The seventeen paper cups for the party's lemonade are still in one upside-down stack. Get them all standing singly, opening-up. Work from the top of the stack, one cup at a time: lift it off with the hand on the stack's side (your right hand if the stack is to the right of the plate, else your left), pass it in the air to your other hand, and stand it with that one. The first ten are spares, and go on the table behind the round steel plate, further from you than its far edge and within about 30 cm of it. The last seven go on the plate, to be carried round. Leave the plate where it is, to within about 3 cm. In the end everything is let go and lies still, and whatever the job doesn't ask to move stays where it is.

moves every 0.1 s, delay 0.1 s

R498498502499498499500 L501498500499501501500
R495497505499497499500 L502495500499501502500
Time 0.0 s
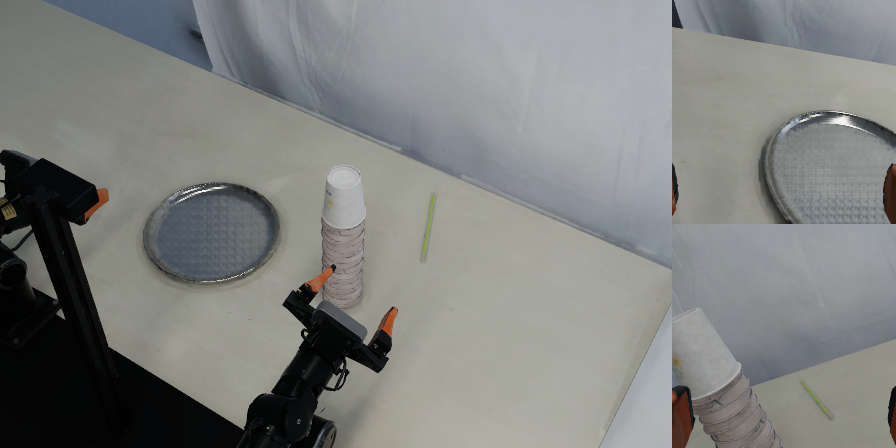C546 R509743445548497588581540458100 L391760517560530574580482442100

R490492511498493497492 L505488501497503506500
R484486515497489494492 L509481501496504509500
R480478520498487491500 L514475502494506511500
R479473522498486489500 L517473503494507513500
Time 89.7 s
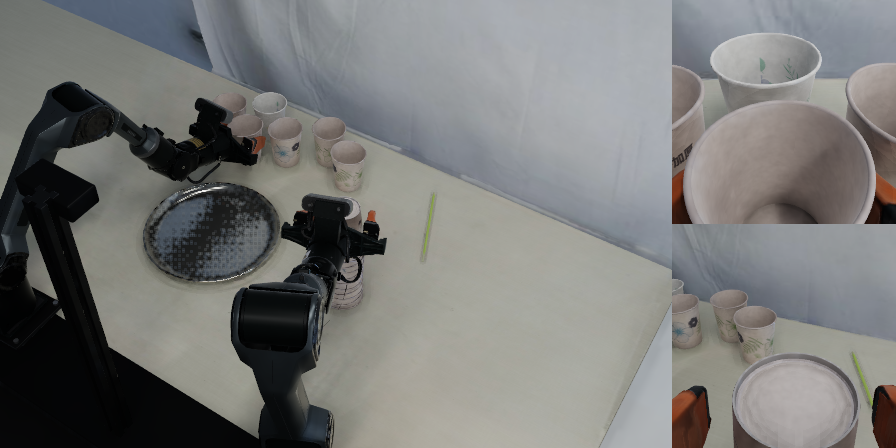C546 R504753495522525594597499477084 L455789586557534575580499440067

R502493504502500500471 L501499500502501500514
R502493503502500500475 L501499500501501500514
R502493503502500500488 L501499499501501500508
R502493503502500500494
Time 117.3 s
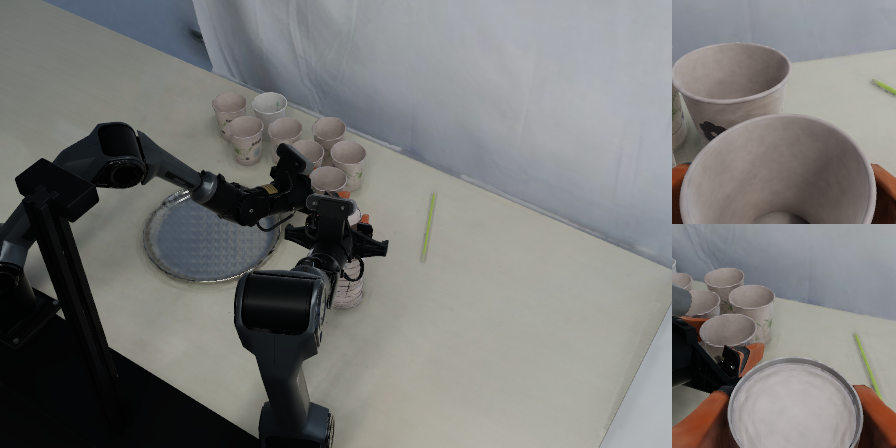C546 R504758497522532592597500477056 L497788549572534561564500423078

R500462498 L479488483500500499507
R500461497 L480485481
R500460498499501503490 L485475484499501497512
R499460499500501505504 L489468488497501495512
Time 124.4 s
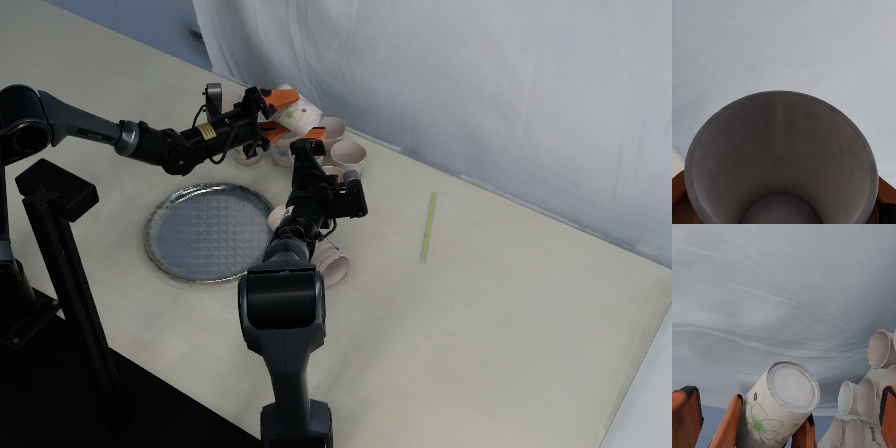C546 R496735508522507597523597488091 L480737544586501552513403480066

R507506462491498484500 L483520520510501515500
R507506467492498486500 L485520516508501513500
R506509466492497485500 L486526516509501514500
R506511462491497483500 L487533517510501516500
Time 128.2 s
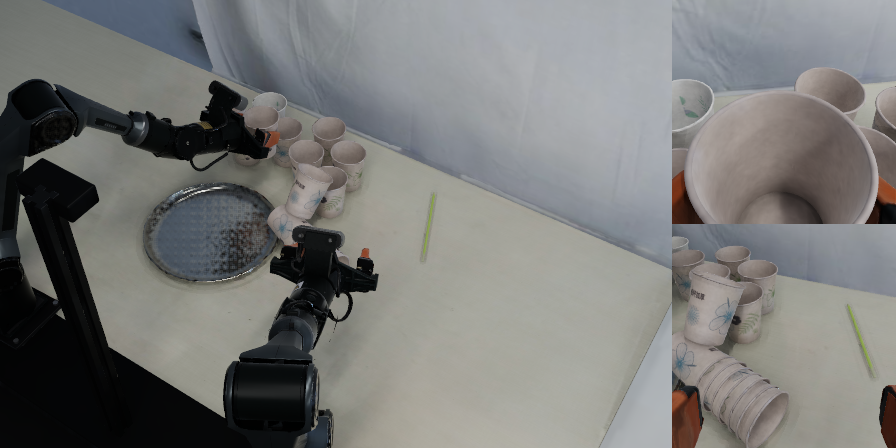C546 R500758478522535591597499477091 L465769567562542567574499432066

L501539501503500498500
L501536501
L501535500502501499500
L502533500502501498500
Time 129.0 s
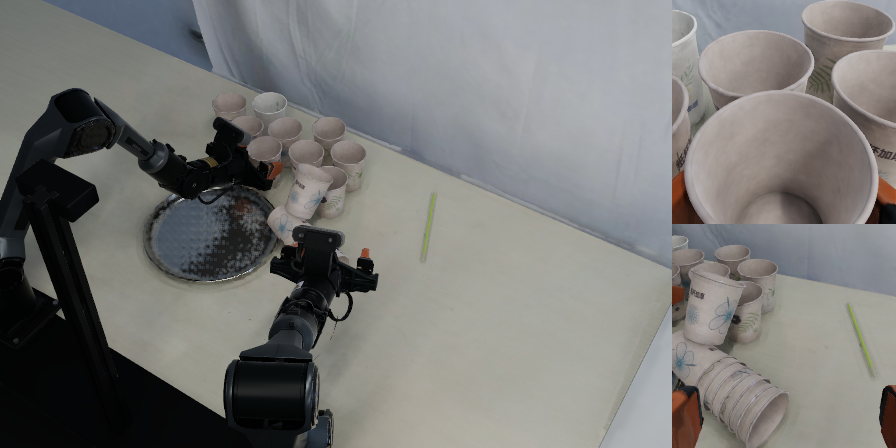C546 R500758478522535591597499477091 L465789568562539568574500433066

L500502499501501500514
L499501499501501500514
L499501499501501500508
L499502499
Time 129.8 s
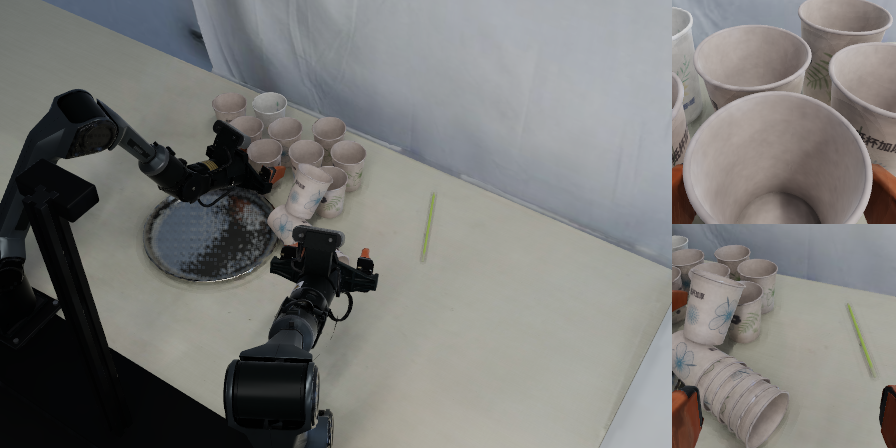C546 R500758478522535591597499477091 L465790567563538568573500432079

L483488482500500500507
L479479476500500499507
L484469481502501498514
L491463488504503499511
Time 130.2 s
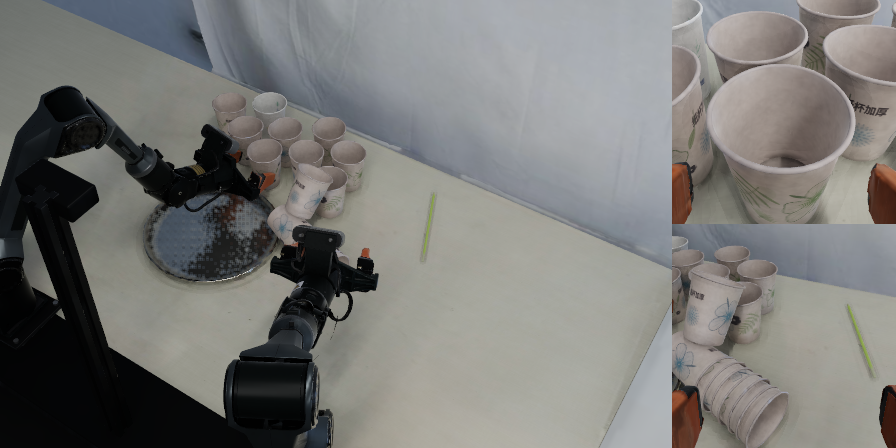C546 R500758478522535591597499477091 L460787561563539567573501431088

R499499502499499501500 L496456493507506500506
R498499505 L498454492508510502500
R497500506 L499460492509511503500
R494501510496498503500 L497461491509512504500
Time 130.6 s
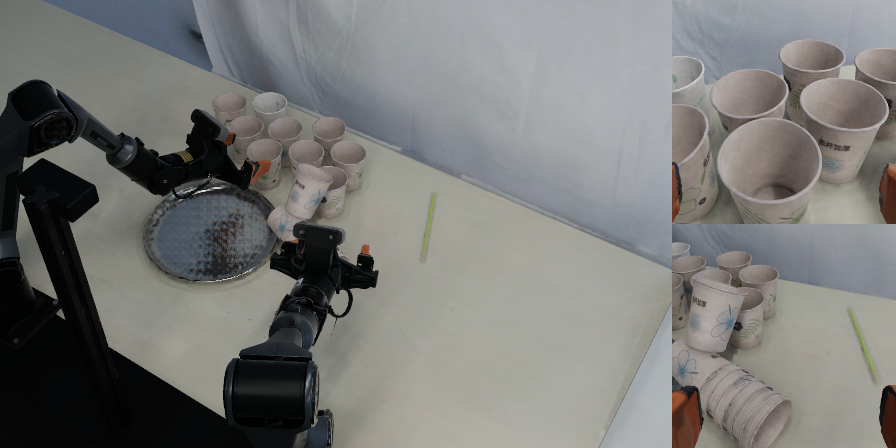C546 R500757479521534591597501477091 L459775558568534565569503427096

R492500515495497505500 L497461489510512504500
R490501516495497505500 L497462489509512504500
R489502519494496506500 L497462486509512504500
R488502521493496507500 L496462484509512504500
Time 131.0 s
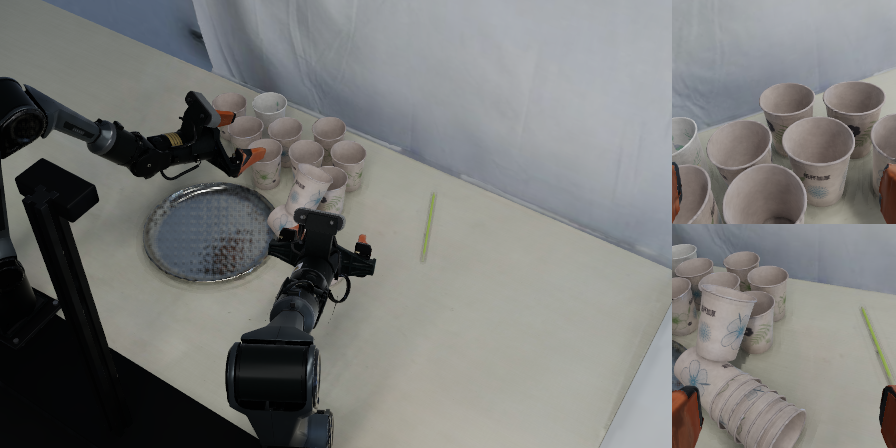C546 R498755485518538591597505478091 L459760554577529558556515418096

R488502521493496507500 L496464484509510503500
R487503523492496507500 L495466480509511503500
R487504525491497507500 L495467477510513504500
R490504519492497506500 L495475481508510503500
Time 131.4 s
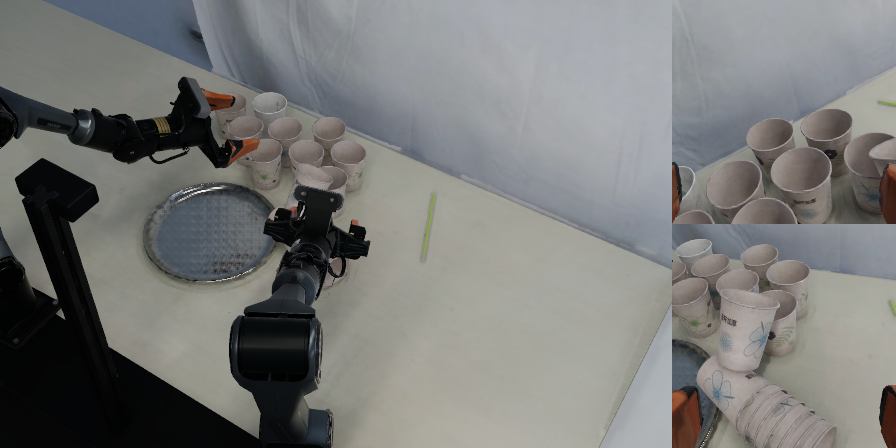C546 R495755493512544589597512481091 L458748547584525549543526414096

R489505520492498506500 L495480478509511503500
R489506523491498508500 L494483475510512504500
R489506527489498507500 L494488473512515504500
R489507527488499508500 L495492472514516503500
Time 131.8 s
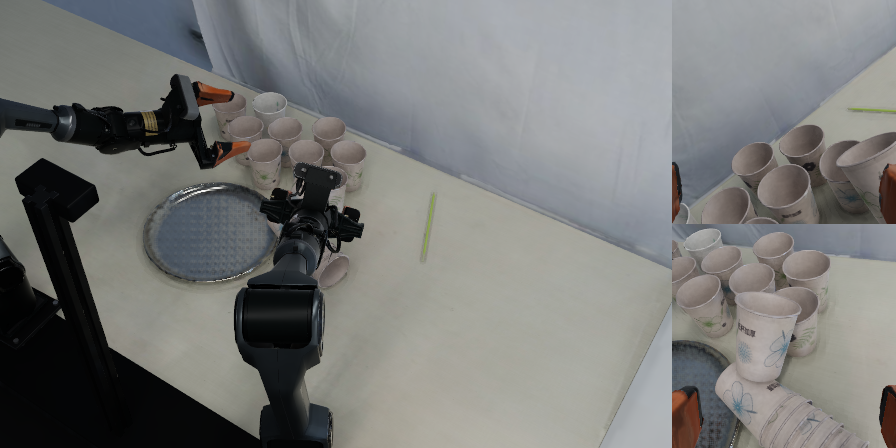C546 R492755502507552585597518481091 L457741539589523538528537412096

R490509526488500508500 L495495475514517503500
R492510525488501507500 L496496477514517503500
R494512524488502505500 L496495480514517502500
R495512523487502505500 L497496482514517502500
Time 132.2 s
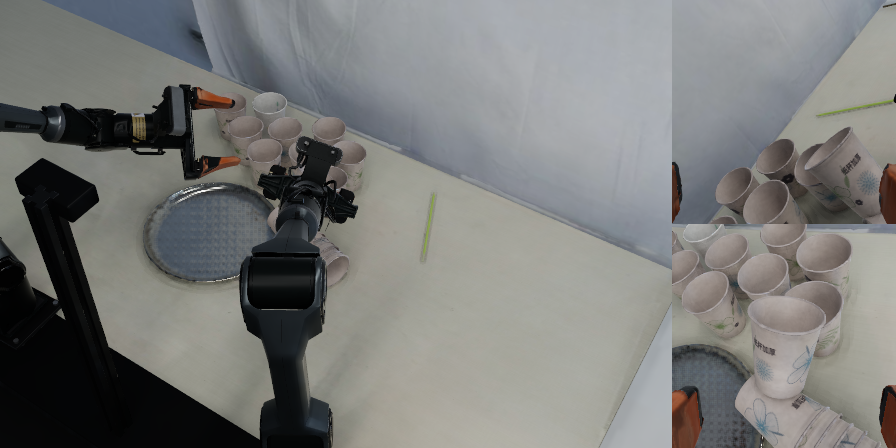C546 R489757513503561579594525477091 L456741530595523523508552415096

R497513521487503504500 L497496485514517502500
R498513518488503503500 L498496488513515502500
R499511511491503502500 L499495493510511501500
R501510508492503501500 L500495497509510501500
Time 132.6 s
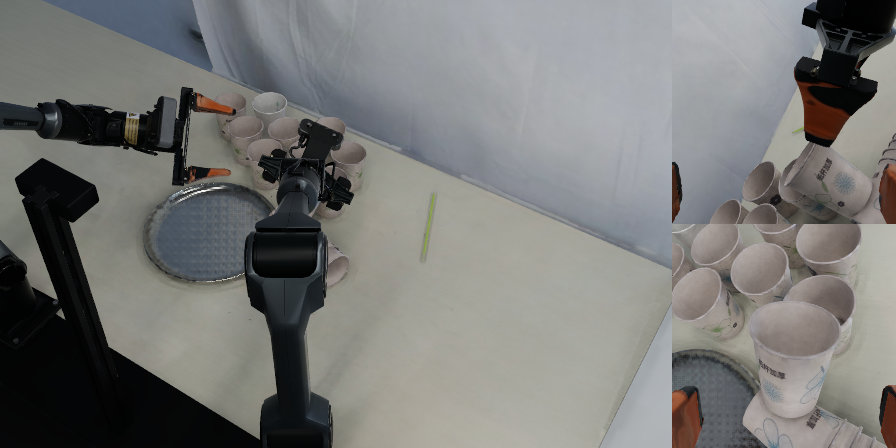C546 R488760521502570572591528470091 L455741524597523507490563423096

R501508506493502501500 L500495499509509501500
R501507506493502500500 L501495499509509501500
R501506503494502500500 L501496500507506500500
R501506502495502500500 L501496501508507500500
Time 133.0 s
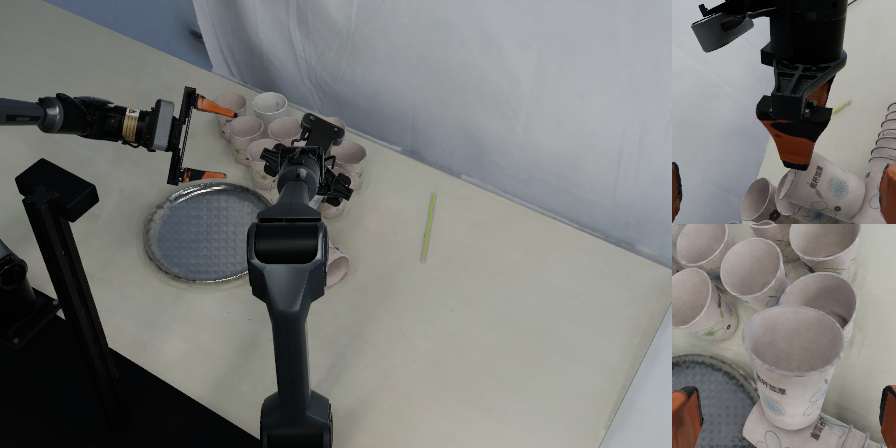C546 R488762525503574567590528466091 L455741522597525497480569430096

R501506502495502500500 L500496501509509501500
R501506503495501499500 L501495501510510501500
R502506502495501499500 L501496500510510501500
R502505500495501499500 L500496499509508501500
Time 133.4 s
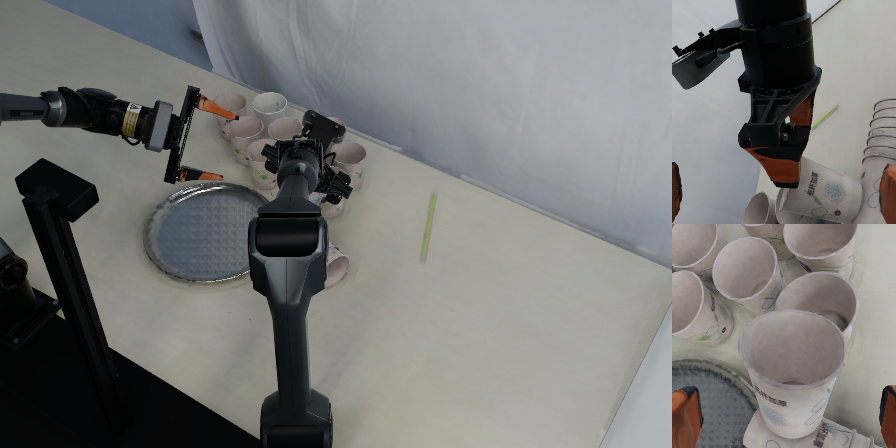C546 R489764527504576565588528462091 L455741520596527489472574439096

R501503498496501499500 L500496501507505500500
R501502497497500499500 L501496503504502499500
R501501496 L502496506
R500501496 L502496507
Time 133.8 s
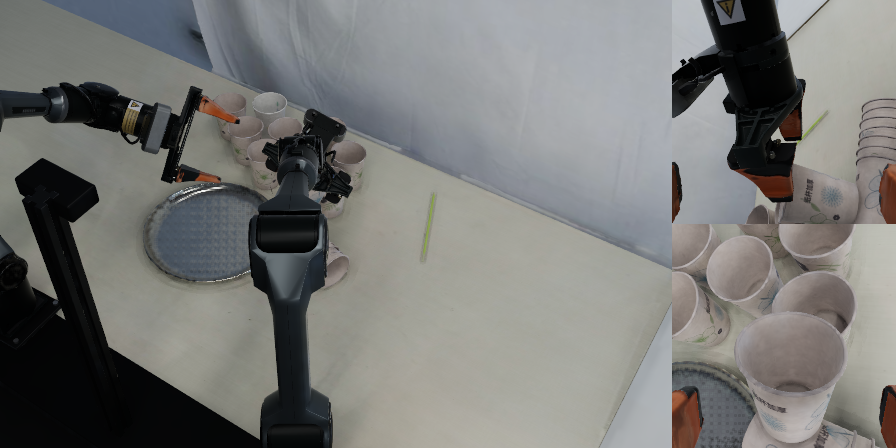C546 R489764528504577563588527461091 L455741519594529483466576445096

R500501496 L501495507
R500501497 L501495506
R500500498 L501496505
L501498503
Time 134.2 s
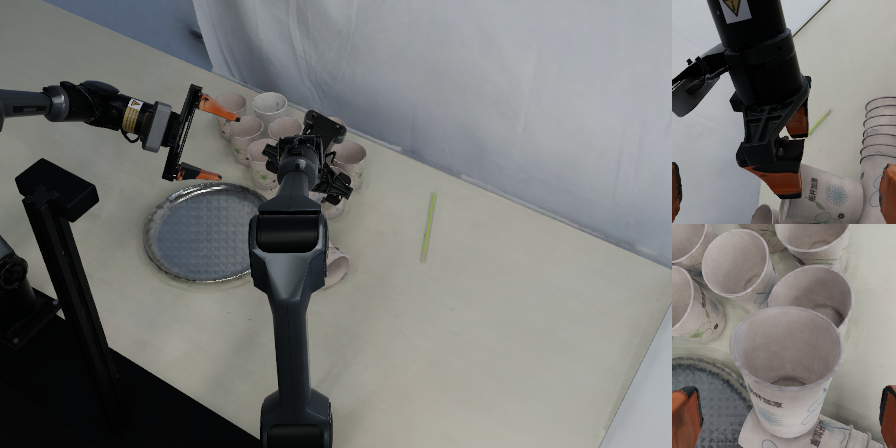C546 R489765527505579562588526460091 L455740519594529484467577446096

L501499503
L500500502
hold
hold
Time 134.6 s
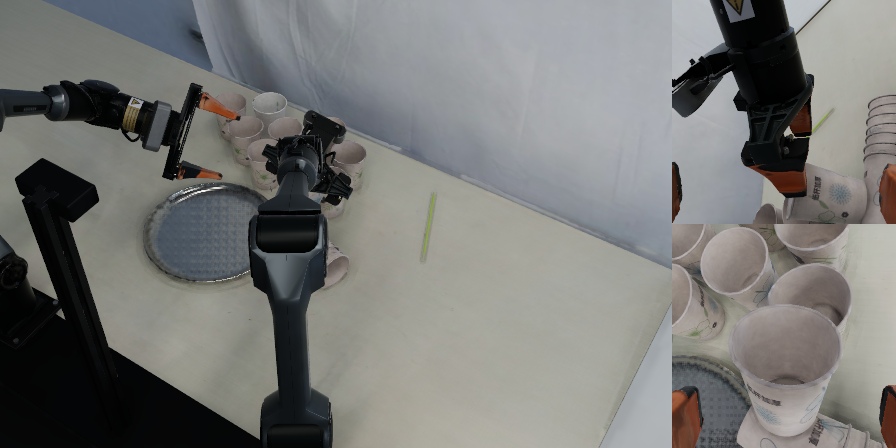C546 R489765527505579561588526460091 L455740520595528484467578446096

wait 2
R500503503
R500506507
R500515516502500499500
R500524523
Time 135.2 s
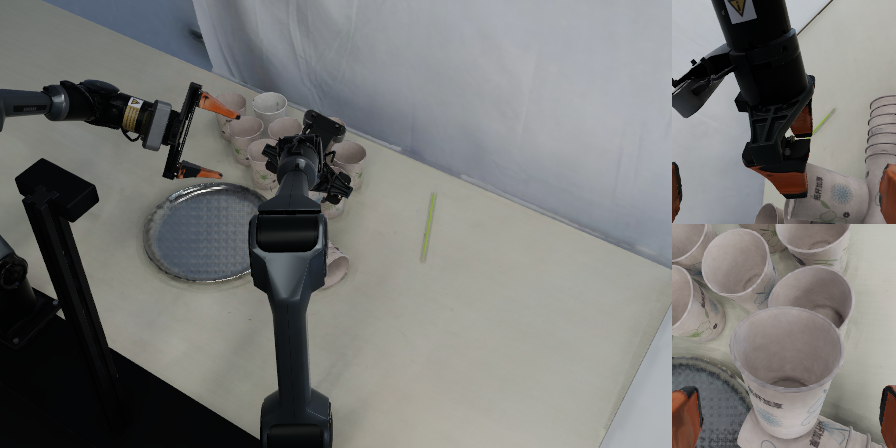C546 R489766528505579562588525461091 L455740520595528484468578446096

R500528525
R501526524502501500500
R501518519502502500494
R501512514502502500494
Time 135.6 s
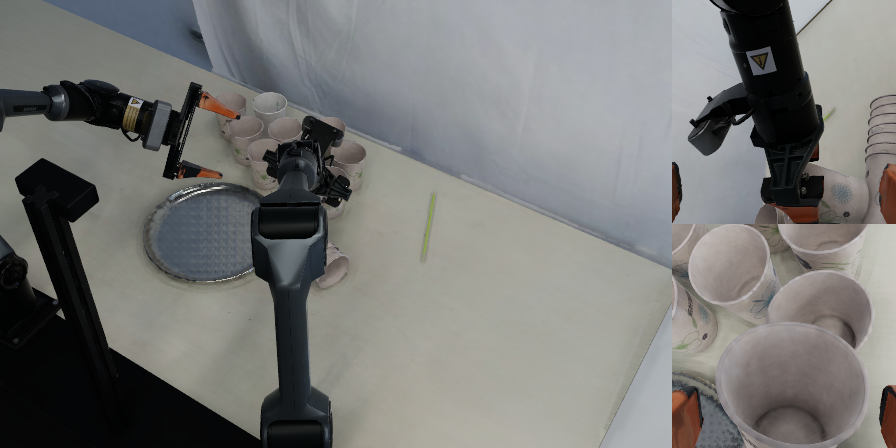C546 R489774534506579562589524462090 L455740520595528484468578446096

R501507509502501501490
R500504506502501501492
R500502505502501501474
R500502504501501501477
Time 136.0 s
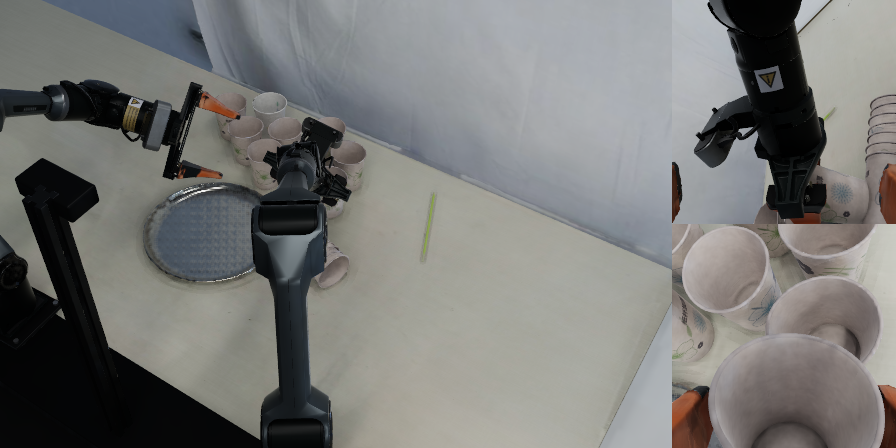C546 R489776537507578562589523461074 L455740520595528484468578446096

R500502503501501501489
R500502503501501501489
R500502502501501501489
R500498501
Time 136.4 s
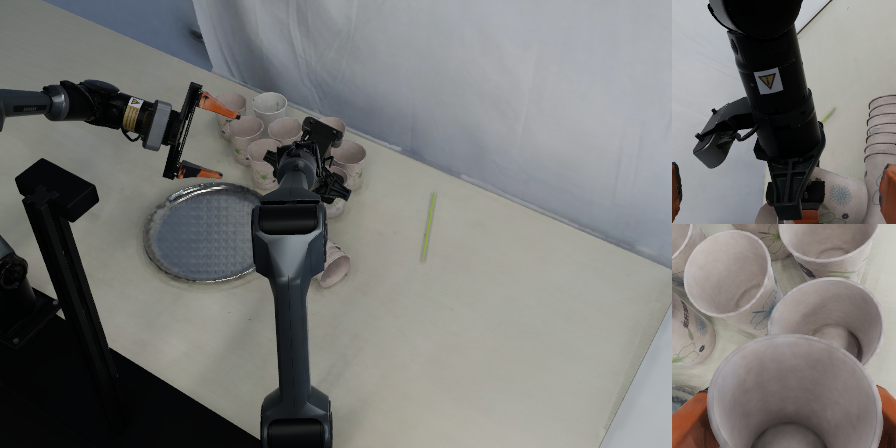C546 R489776537507577563589524461069 L455740520595528484468578446096

R500494500
R500484500
R501474499
R503465498500499499490
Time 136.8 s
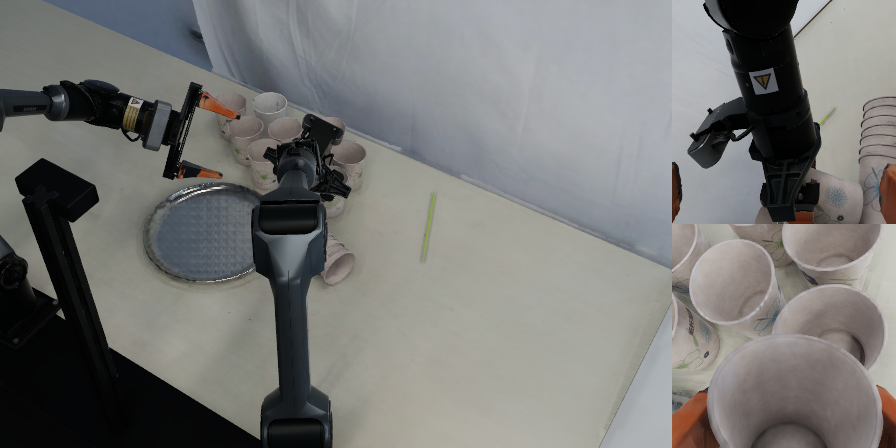C546 R489775538507577564589525461069 L455740520595528484468578446096

R505459498502498497490
R511461500505497493490
R517466502507496490490
R521471504509494485490
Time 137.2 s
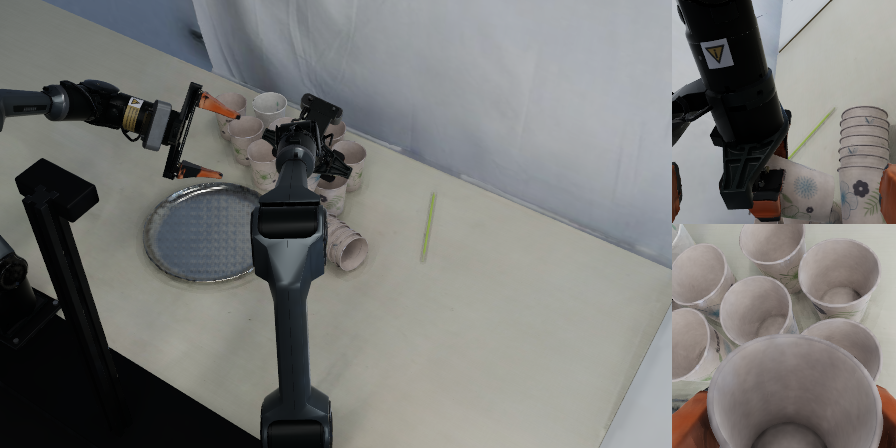C546 R490763539508574567591523464069 L455740520595528484468578446096

R523472507512492482490
R521472507513491481490
R518474505513490480490
R515475503512489480490
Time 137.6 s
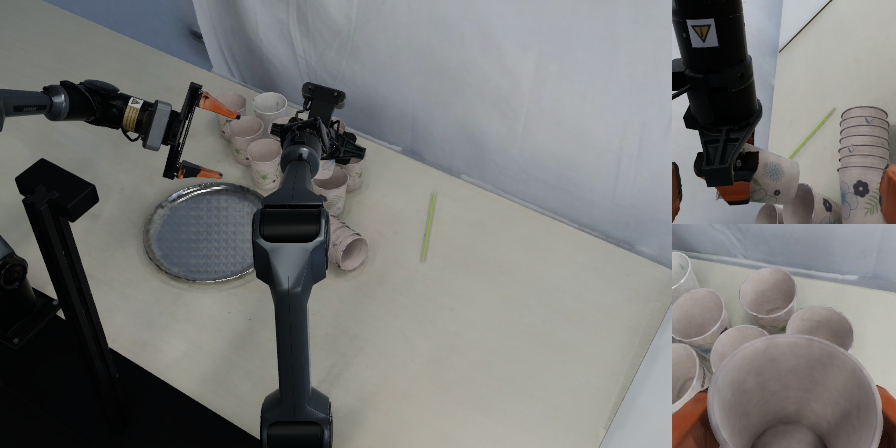C546 R496755542514563576596510475069 L455740520595528484468578446096

R512475502512488480490
R508475501512487481490
R504475500511487481490
R500476498511486481490
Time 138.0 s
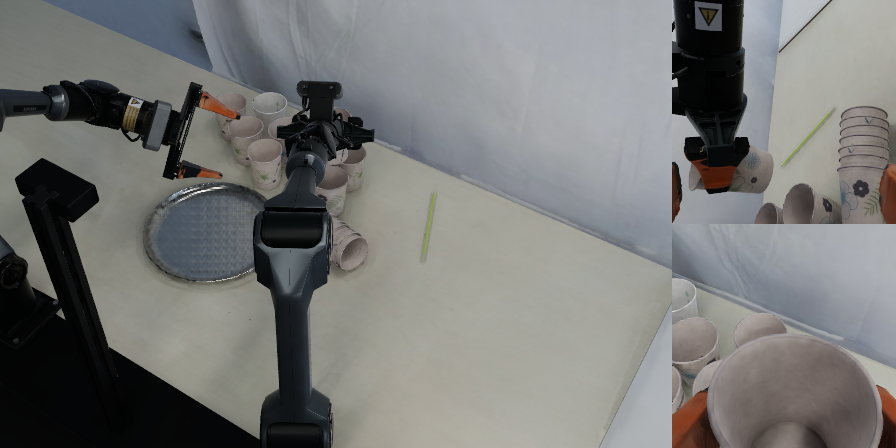C546 R499748544514549586599492489069 L455740520595528484468578446096

R498477496510486481490
R494479494510485482490
R492480493510485482490
R488482492509484483490
